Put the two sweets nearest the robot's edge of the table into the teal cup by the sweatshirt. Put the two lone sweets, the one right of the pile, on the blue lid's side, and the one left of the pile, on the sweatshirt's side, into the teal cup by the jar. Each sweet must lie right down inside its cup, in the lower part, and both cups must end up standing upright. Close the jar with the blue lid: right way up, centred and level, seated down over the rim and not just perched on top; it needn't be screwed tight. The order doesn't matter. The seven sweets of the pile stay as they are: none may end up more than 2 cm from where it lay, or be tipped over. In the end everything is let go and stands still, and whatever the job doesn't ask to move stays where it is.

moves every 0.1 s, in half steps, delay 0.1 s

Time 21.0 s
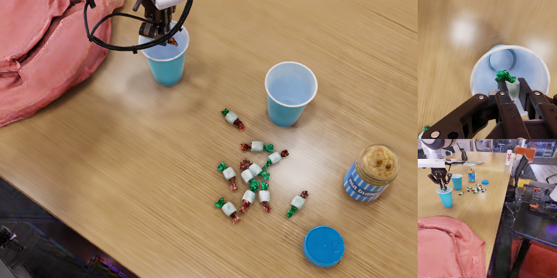C565 R476703393499600497532503595019e422571312

R502530500
R504524504
R504522506506500498490
R504520506506500498490
R504518508506500500490
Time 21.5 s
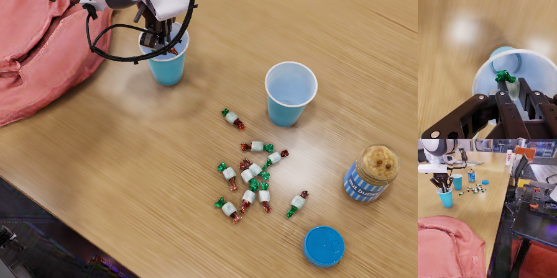C565 R476708392499600497532503595019e423573313

R504518508506500500490
R504520510506500500490
R504514510506500500490
R504510510508500500490
R506506510508500498490
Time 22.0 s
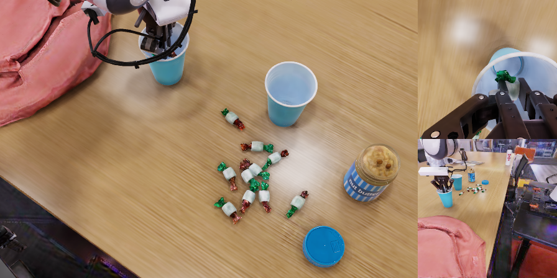C565 R476711392499600497532503595019e423575314

R504502508508500500490
R504502508506500500490
R502502506506500500490
R502502506506500500490
R502502506506500500490
R502502506506500500490
R502502506506500500490
R502502506
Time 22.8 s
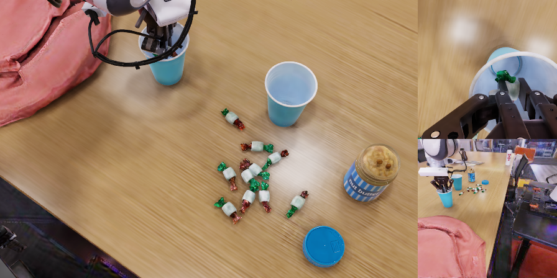C565 R476711393500600498531502595019e423575314

hold
hold
hold
R496500500
R496500500
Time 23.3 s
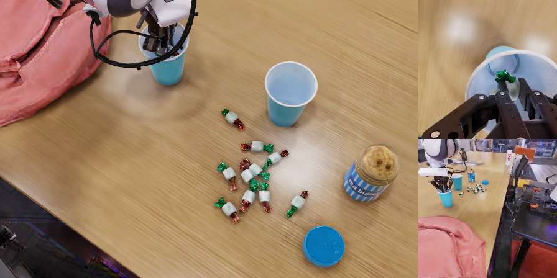C565 R477711393501600499532501595019e423576314

R494500500
R494500500
R494500500
R494500500
R494500498
R496500498
R496500498
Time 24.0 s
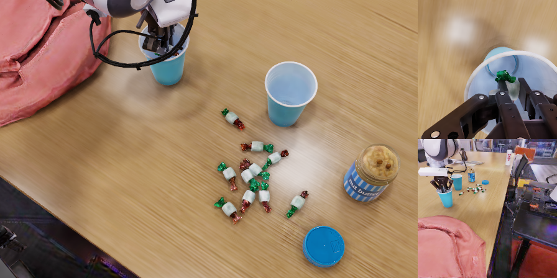C565 R477711393500600499532501595018e424576314

R498500496
R496500496
R496500496500498500516
R496500498500498500516
R496500498500498502516
R496498496500498502507
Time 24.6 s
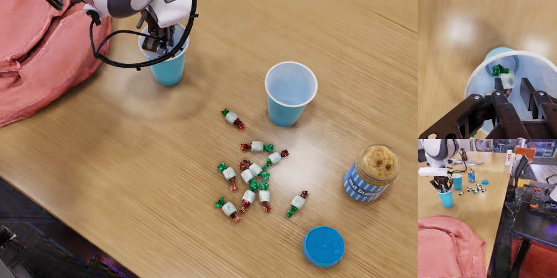C565 R477711393500600499532500595034e424576314

R498478496
R498458496
R501422488
R501390480
R506384450498502502500
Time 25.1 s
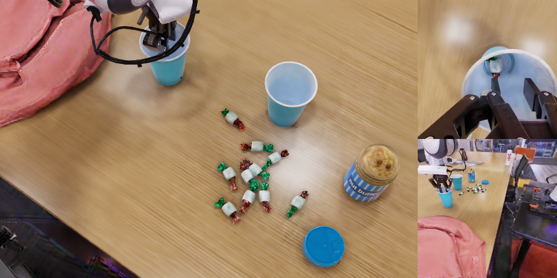C565 R478706395501600501532498595034e423572312

R509392420496504502500
R515422395494508504500
R515450383494512504500
R515474379494514504500
R515488383496516504500
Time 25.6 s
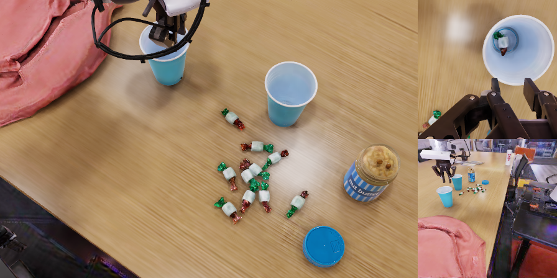C565 R484693382500600501538499592034e423562305

R515496391498516502500
R517500395500516500500
R519504397500516500500
R518506399500518500500
R518508399500518500500
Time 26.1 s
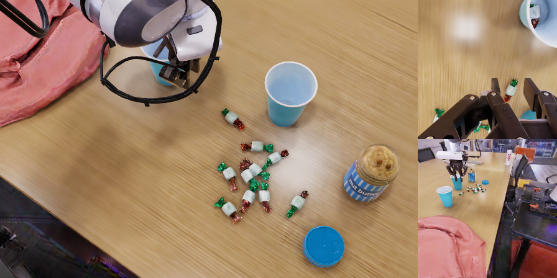C565 R490697365500600500549500587034e425558299

R518508401500516500500
R518510401500516500500
R520510403500516500500
R520512403500516500500
R520514405500516502500
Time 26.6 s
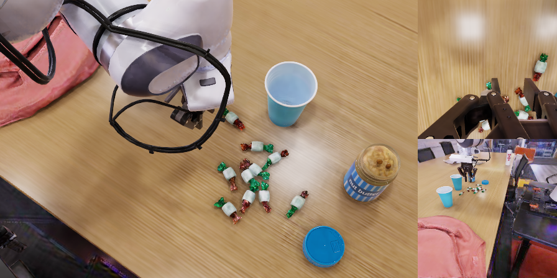C565 R496703348500600499559500581034e429557296

R511506432500512502500
R513508433502512500500
R515512431502512500500
R510510444500508500500
R515516437500510500500
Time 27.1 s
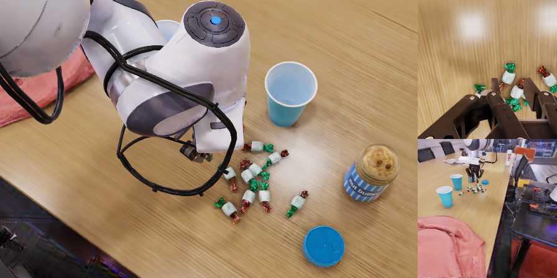C565 R500707335499600500566500575034e432557293

R517522435500512500500
R514520445500510500500
R514524445500508500500
R514524453500508500500
R512522456500508500500
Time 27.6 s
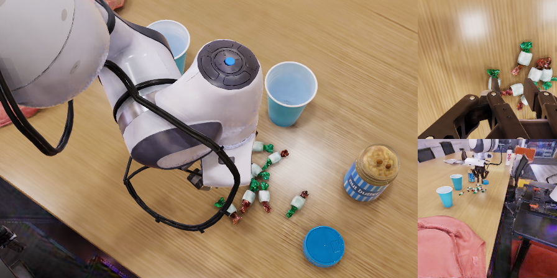C565 R504711325499600500571500570034e435559291

R510520464500506500500
R505514474
R503514480
R501512486500502500500
R501514488
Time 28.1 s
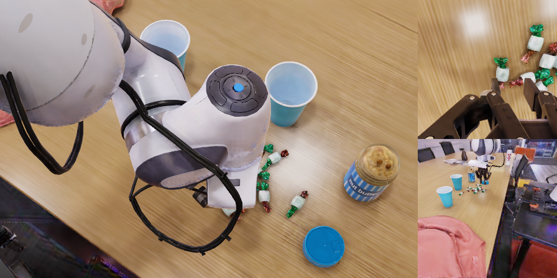C565 R506714320499600500574501568034e438560290

R501514488
R503516488500502500500
R503514488
R502510492
R502506496
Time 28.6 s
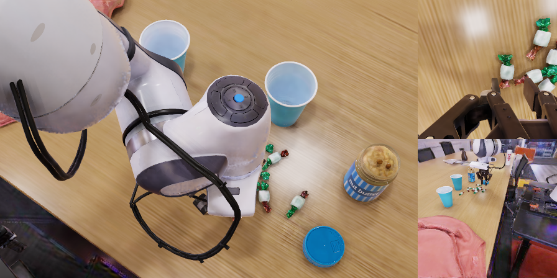C565 R506717317499600499575501566034e439562290

hold
hold
hold
hold
R502512502
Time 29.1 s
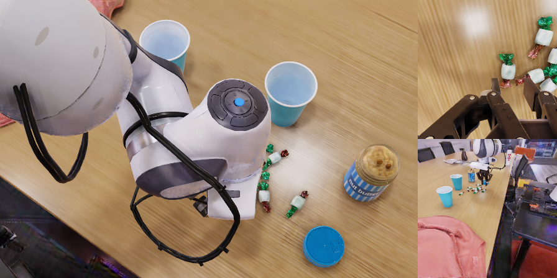C565 R506717317499600500574501567034e440563290

R502526502500502500500
R504540502
R506548502
R506538502
R508536502
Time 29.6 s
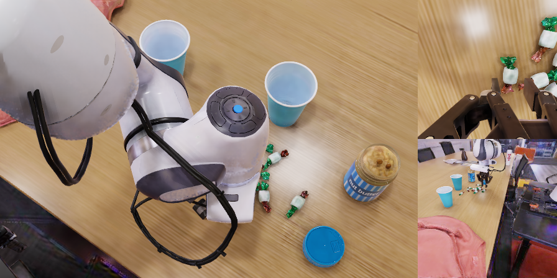C565 R505722317499600500575501566034e442565291

R508530504
R506522504
R506522504
R504520502
R504522502
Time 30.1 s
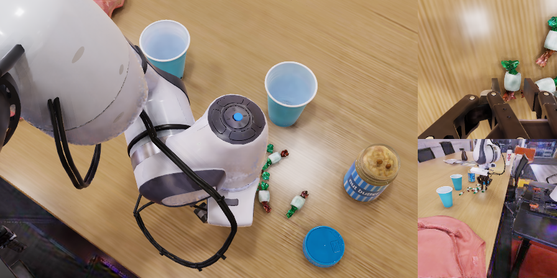C565 R506727317499600500575501566034e444569292

R504518502
R506518502
R506520502
R504514502
R504510502
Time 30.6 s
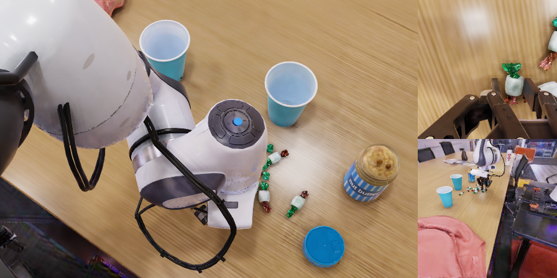C565 R506730317499600500575501566034e445571293

R504506502
R504502502
R504502502
R504502502
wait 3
R502502502500502500466
R502502500500502500466
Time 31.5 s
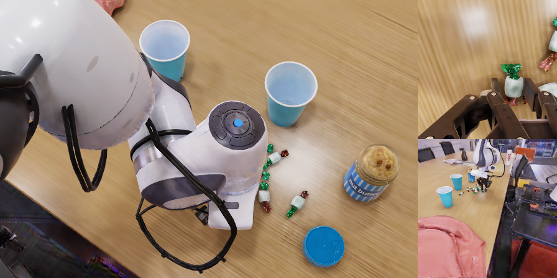C565 R506730317499600500575501566030e445572293

R500502500500500500470
R500500500500500500480
R500480502500500500482
R500460502500500500482
R493424516500500500482
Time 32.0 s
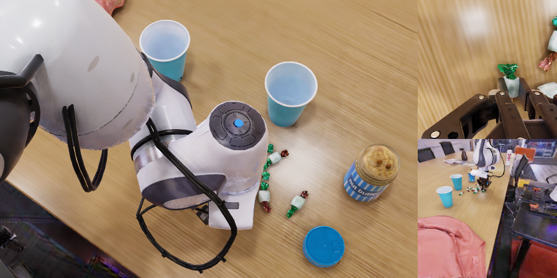C565 R507730318500600500575500566018e444571293

R485388527
R468374547
R449370560
R437384565496502504490
R433402565494502504490
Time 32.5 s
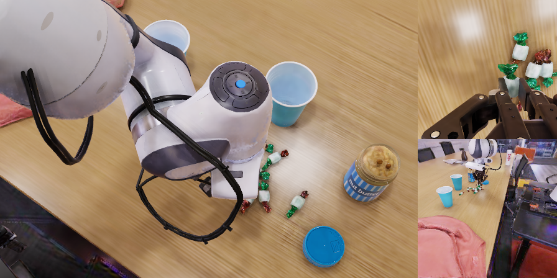C565 R506713330501600503574497567018e438563293

R437420557492502504490
R442432553492504504490
R457450528492504502490
R461454530492504502490
R462454536492504502490
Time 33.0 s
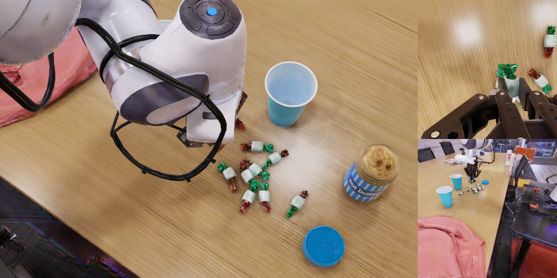C565 R498703344501600504574497567018e429557296

R469460527492504502490
R468456539492504502490
R466454549492502502490
R473460533492504502490
R470460541492504502490
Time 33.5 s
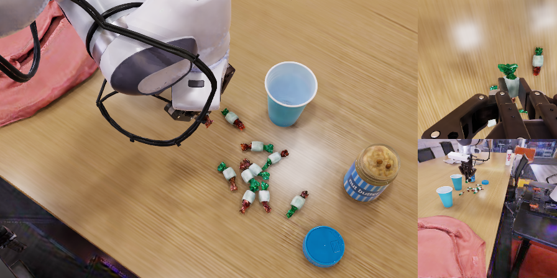C565 R493699355500600504574497568018e425556298

R468460547490504502490
R465460557490502500490
R463460566492502500490
R463466570492504500490
R465472569490504500490
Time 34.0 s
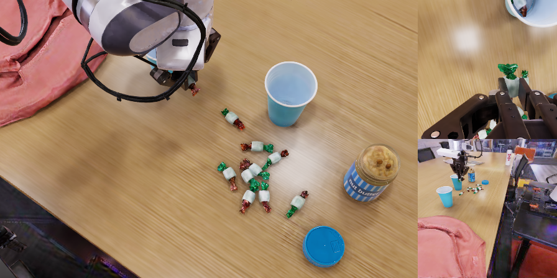C565 R487693368499600504573498568018e421556300

R467480571490504500490
R471490571490504498490
R471506573490504498490
R471516575490502498490
R475532567490502498490
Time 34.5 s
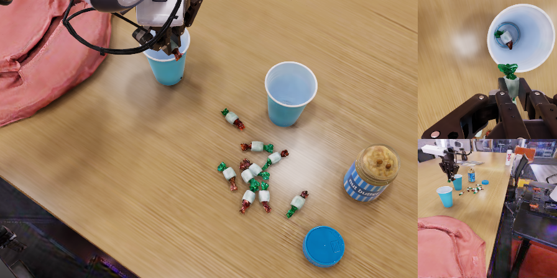C565 R479691383499600504573498569018e418559305

R481542559490502498490
R490550540490504498490
R495552526490504498490
R499552516490504498490
R499548512492504498490
